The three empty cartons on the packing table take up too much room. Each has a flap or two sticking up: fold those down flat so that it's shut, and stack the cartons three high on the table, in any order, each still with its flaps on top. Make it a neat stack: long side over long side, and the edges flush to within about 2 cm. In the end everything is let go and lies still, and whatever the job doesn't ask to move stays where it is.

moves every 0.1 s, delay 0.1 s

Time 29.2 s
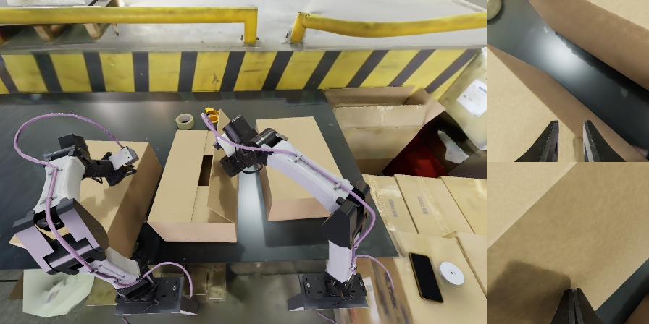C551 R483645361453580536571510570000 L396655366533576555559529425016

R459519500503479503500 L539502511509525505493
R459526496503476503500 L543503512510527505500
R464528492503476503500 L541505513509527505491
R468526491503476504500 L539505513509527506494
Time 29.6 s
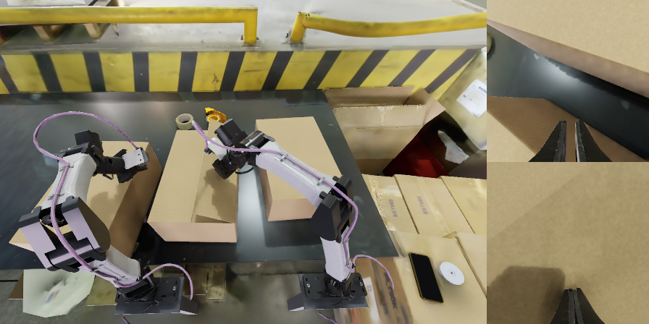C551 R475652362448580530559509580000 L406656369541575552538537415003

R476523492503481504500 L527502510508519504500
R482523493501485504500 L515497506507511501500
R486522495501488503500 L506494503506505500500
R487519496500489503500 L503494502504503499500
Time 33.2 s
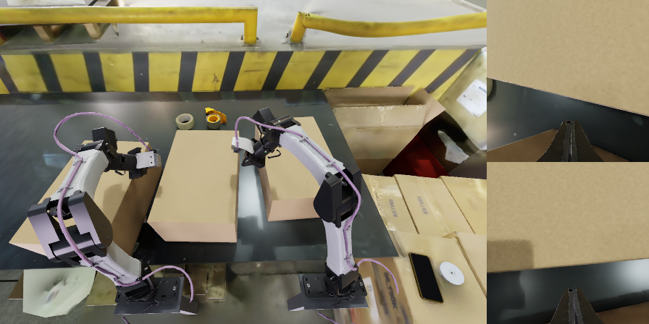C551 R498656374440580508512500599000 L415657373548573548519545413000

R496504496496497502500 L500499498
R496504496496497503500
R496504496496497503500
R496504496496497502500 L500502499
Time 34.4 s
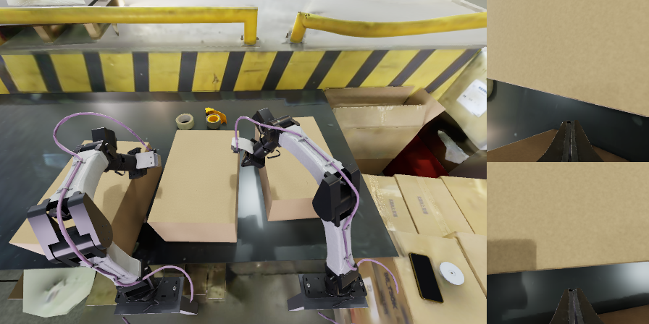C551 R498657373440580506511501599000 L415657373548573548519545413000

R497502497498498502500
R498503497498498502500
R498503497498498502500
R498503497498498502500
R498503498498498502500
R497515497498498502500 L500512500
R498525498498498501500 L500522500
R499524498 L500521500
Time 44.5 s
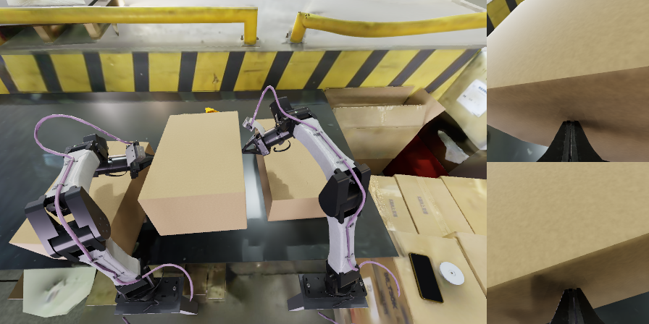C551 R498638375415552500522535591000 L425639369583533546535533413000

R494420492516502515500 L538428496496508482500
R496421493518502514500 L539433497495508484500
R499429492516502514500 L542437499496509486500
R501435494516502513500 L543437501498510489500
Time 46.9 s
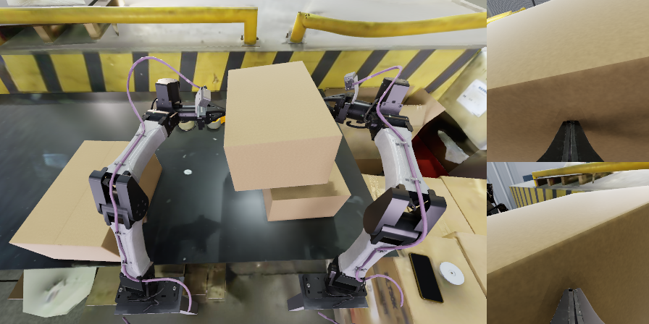C551 R560599396418505558558517580000 L489608391598512514512520403000

R500499498511488501500 L552468494515504494500
R503501499511489500500 L555466492516504493500
R500503498509489500500 L552466490516503493500
R505506500509491499500 L559471489514504494500
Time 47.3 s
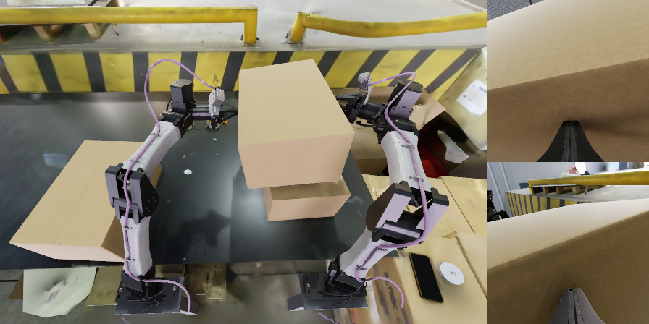C551 R570598397420500560560511579000 L499609394599509513511521403000

R504507501509492498500 L558473489513503494500
R501507500510491498500 L555472490513502494500
R497506499509490497500 L552474487512502494500
R493505499508490497500 L547473485511502494500
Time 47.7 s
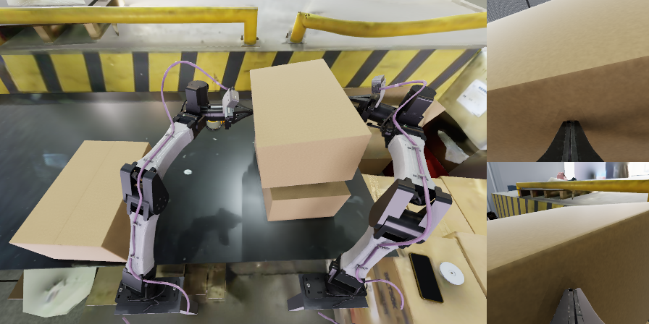C551 R581600399425497566566506575000 L510611395599508512510522403000

R488504498508489497500 L542471485512502494500
R485502497508488496500 L539469484512502494500
R483503496507488497500 L536468484512502494500
R479504496505487497500 L532468483512502494500
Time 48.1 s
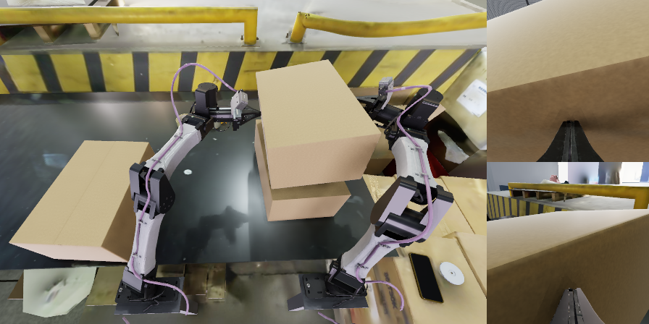C551 R587600400427495568568501573000 L516613396599509512510522403000

R478504496504487497500 L532468482512502494500
R478505496503487498500 L532469481511502494500
R480505497503488498500 L534469481512503494500
R481505497503488497500 L535470480512503494500
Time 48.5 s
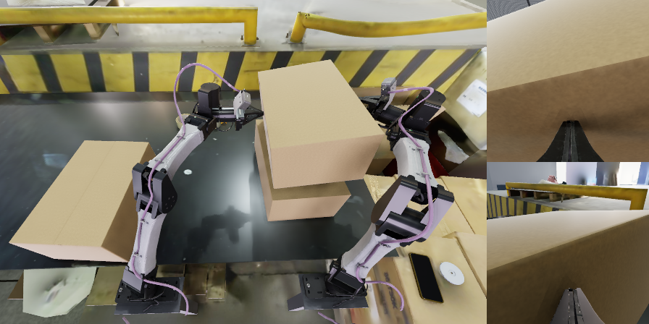C551 R589600401428494569569499572000 L518613396599508512510522403000

R478505496503488498500 L532469480512503494500
R475504496502487498500 L529470480511503494500
R472503496502486498500 L526468481511503494500
R472504496502486498500 L526468481511503494500
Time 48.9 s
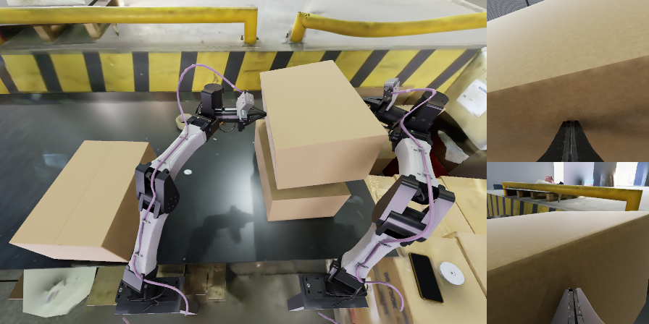C551 R591601401429494570570498571000 L521614396599508512509523403000

R472504496502486498500 L525468481511503494500
R471503496502486498500 L525469480511503494500
R471503496502486498500 L525469480511503494500
R471503496502486498500 L525469480511503494500
R471503496502486498500 L525469480511503494500
R472509495502487498500 L525471479512502494500
R473515495502487498500 L525474477512502493500
R474525494501487499500 L525478475512501493500
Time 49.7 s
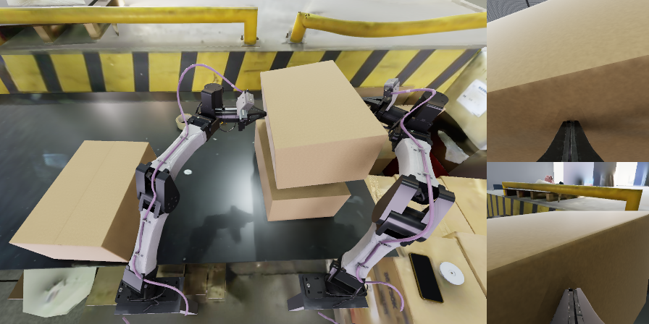C551 R592601401429494570571498571000 L521614396599508512510523403000

R474528493502488498500 L525473472513501492500
R474522492503488498500 L523457468516501491500
R473511493504488498500 L521440468519501489500
R471503493504487498500 L519436470519502490500
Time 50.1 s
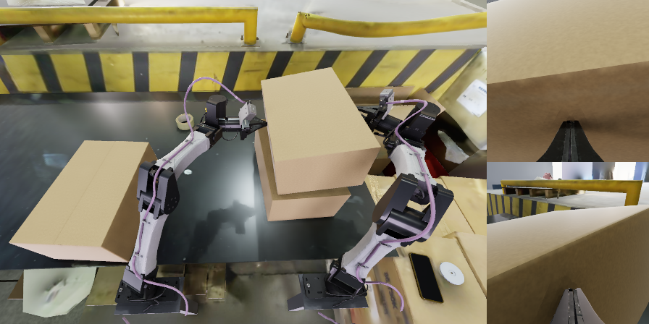C551 R593610401430495571571500570000 L522625396599511513511518402000

R470498493504487497500 L520438472519502490500
R471503493503487497500 L520441470518502490500
R471508493503488498500 L520444469518502490500
R471512492502488498500 L520445468518502490500
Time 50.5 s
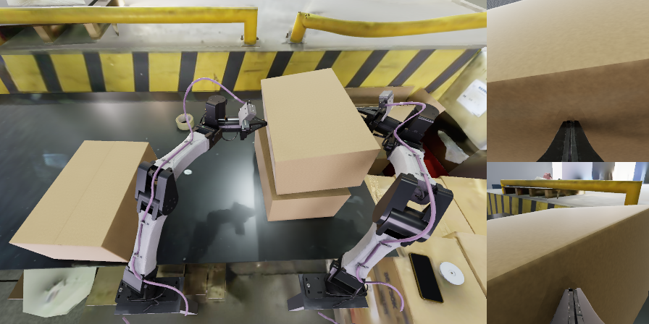C551 R593611400430494571571499570000 L522625396598510514512519403000

R472512492502488498500 L520443469519502490500
R471508492503488498500 L520445470518502491500
R471505492504488498500 L521446470517502491500
R472506492504488498500 L521448469517502491500
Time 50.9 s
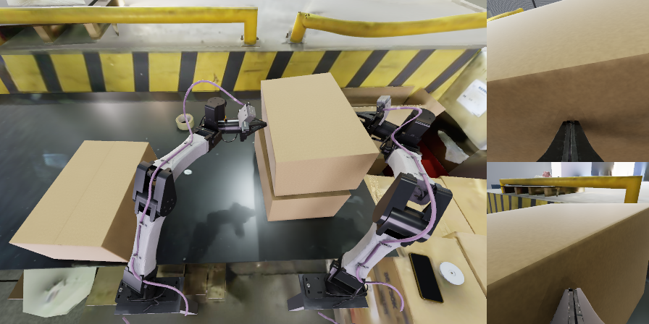C551 R593615400430495571571501570000 L522625395598509515513521403000

R472505493504488498500 L521449469517503491500
R472502493504488498500 L522449470516503491500
R471500494503488497500 L522449471515503491500
R471499494503488497500 L521449471515503492500
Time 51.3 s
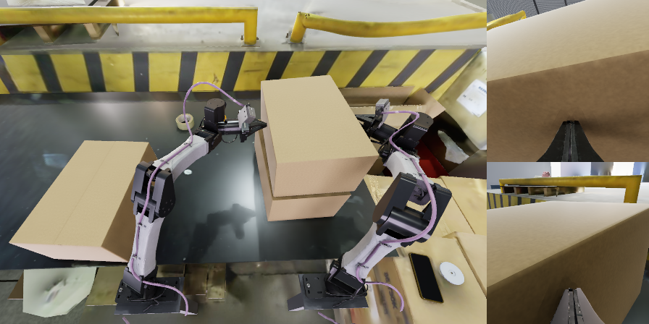C551 R593617400430494572572501570000 L522625395598508516514523404000

R471499494503488498500 L521449471515503492500
R471497494503488498500 L521449471514503492500
R471497494503488498500 L521449471514503492500
R471497494503488498500 L521450471514503492500
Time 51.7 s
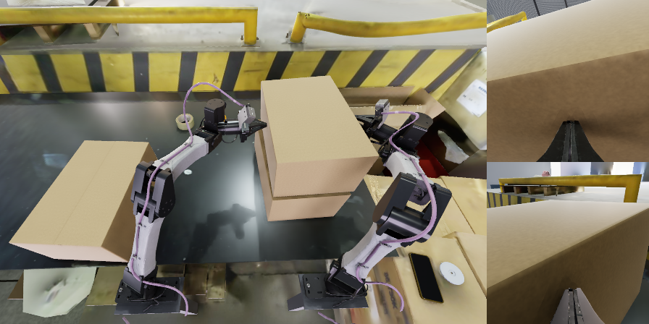C551 R593618400430495572572501570000 L522625395598507516514523404000

R471497494504488498500 L521449471514503492500
R471497494503488498500 L521449472514503492500
R470502494503488498500 L520452470514503493500
R468507495502488498500 L519454468513503493500
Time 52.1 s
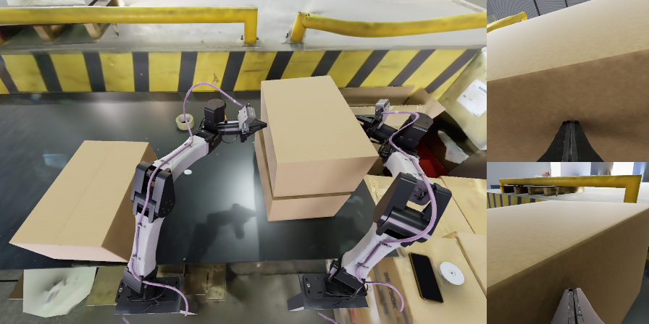C551 R593618400430495572572501570000 L522625395598507516514523404000

R467512495502488498500 L518456466512504493500
R467514496502488498500 L517458466512504494500
R466511496503488498500 L517460468511504494500
R466509497504488498500 L517462470511504494500
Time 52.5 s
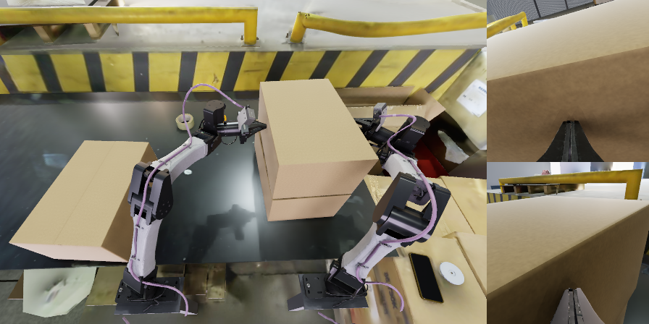C551 R593621399430495572572503570000 L521625392598507516514523404000

R468506497504488498500 L518463473511504494500
R469507498502489498500 L518465474510504495500
R471508498500489499500 L518470477509503496500
R473509499499490500500 L517476480507503496500
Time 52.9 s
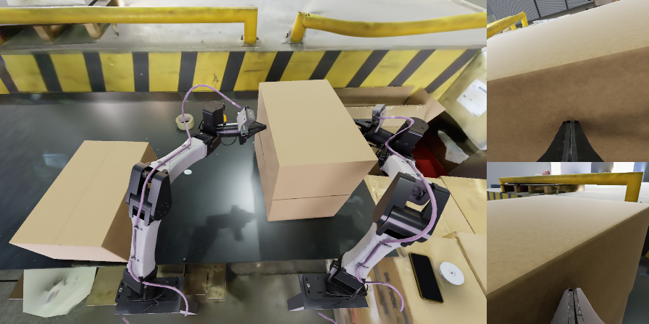C551 R593622399430495571572501570000 L521625392598507516514523404000

R476510500499491500500 L515478482506502497500
R480509501498493500500 L513481484505502497500
R485509502498495500500 L510482487504502498500
R490508504498498501500 L507483489504501498500
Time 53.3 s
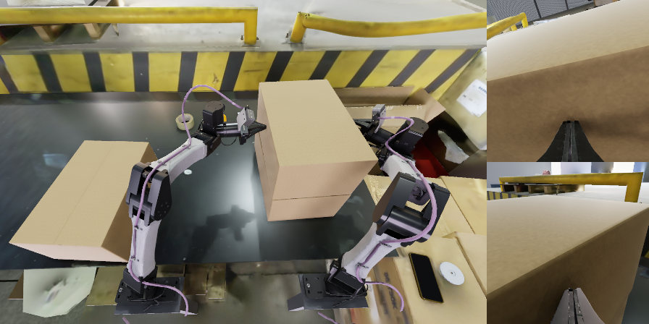C551 R593622399430495571572500570000 L521625392598507516514524404000

R496507505498499501500 L503485491503501499500
R503506506498501501500 L498487492
R512504506 L488491492501502500500
R522503506 L477495492500502500500
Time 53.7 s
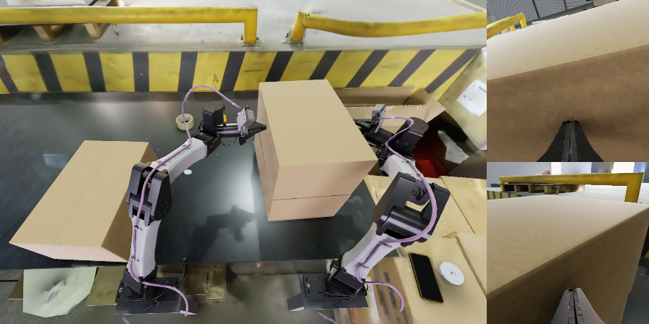C551 R593622399430495571571500570000 L521625391599507515513523403000

R523490508497500501500 L465491496498498501500
R522482512495502502500 L455483502497493501500
R516478514493503504500 L453475504497490501500
R507481513492503505500 L454474503497489501500
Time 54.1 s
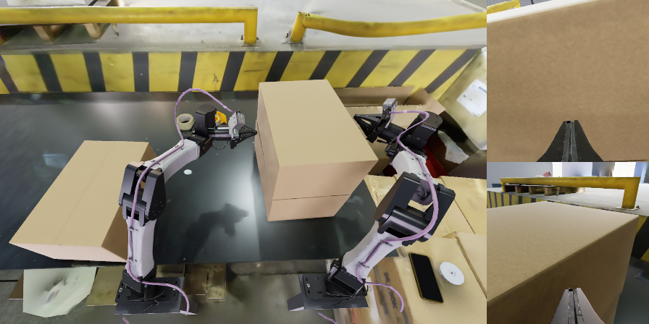C551 R598614398430495571571499570000 L511630391598512515513514402000

R502486513490503505500 L456479501496489501500
R499488514488503506500 L457485502494489502500
R493487514488503506500 L456488502493489502500
R486489514488502505500 L455489502492488502500
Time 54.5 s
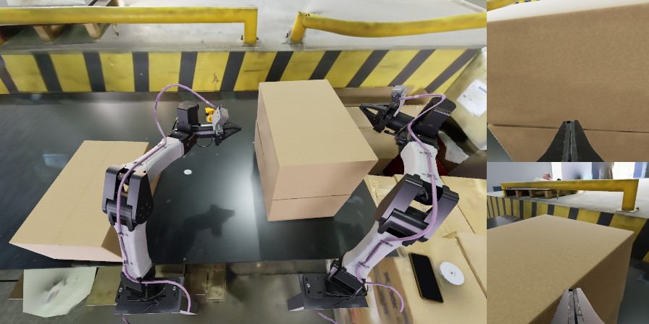C551 R598604399430496571571505570000 L496628394596515524523508403000

R483493514488502505500 L455489501492488502500
R479494513488503504500 L455488499493487501500
R476497512487503503500 L455488499493487501500
R473497511487503503500 L455490498493487501500
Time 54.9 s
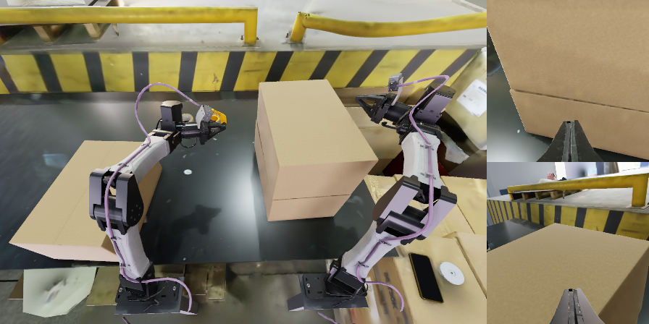C551 R591598400428499569568515571000 L481629396592520533534498406000

R469496508488502502500 L455490499493486501500
R466498506488502501500 L454492498493486501500
R465498504488502500500 L455492498493486501500
R462496502489503499500 L454492498493485502500
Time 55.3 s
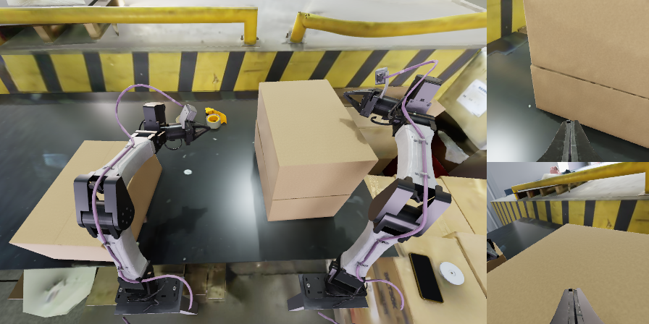C551 R579596400426504567566526571000 L466630397588525541544490411000

R460496500490503498500 L454493497493485502500
R459497498490503498500 L454494496493484502500
R474498500493504498500 L469494497496488502500
R475497499494504498500 L470494497496488502500
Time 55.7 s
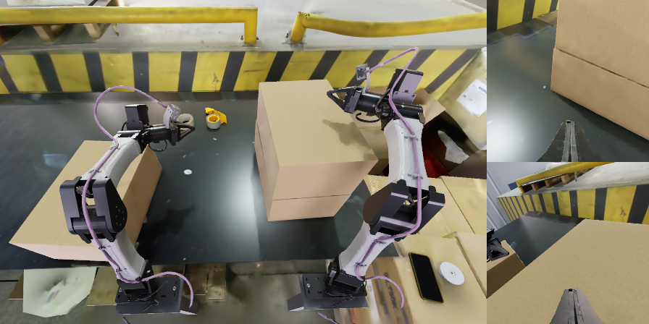C551 R565594399424511564563533570000 L452631397582529549556482419000

R471498498493504498500 L468495496496488502500
R464497497492504498500 L460495495495486502500
R469495497494503498500 L466493496497487502500
R470495496495504498514 L466493496496487502500
